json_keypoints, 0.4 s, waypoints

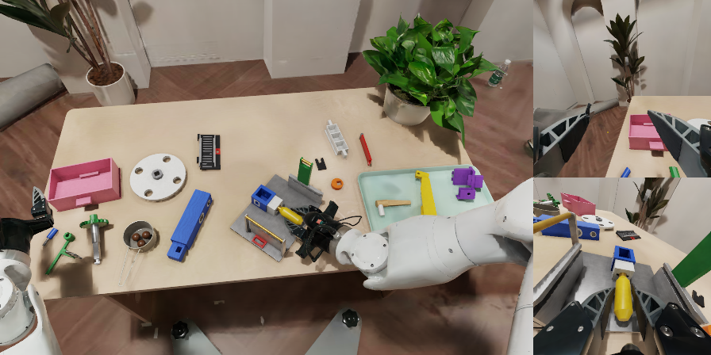R 458 -69 32, 64 59 -50, 75 -61 25, 24. L 442 512 206, 92 34 -18, 32 -94 -13, 82. Camera 83 16 816, 53 -2 -85, -5 -100 0
{"right": {"points": [381.2, -138.9, 92.0, 441.5, -55.0, 27.0, 474.7, -82.1, 37.9]}, "left": {"points": [330.8, 471.7, 227.6, 457.8, 464.4, 199.1, 425.4, 560.1, 212.8]}}

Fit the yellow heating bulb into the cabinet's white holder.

{"right": {"points": [388.4, -141.6, 94.2, 451.8, -60.9, 31.3, 467.2, -73.4, 33.9]}}
